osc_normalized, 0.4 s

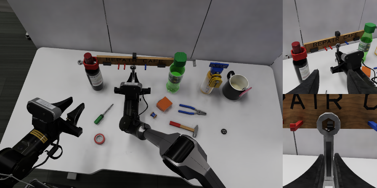R 485 85 140, 99 9 -5, 9 -100 0, 10. L 243 217 343, 88 -34 -34, -36 -93 1, 36. Camera -4 -7 938, 46 5 -89, 12 -99 0

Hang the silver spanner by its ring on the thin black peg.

[0.043, 0.000, -0.006, -0.001, -0.001, -0.005, 1.00, 0.000, 0.000, 0.000, 0.000, 0.000, 0.000, 0.28]
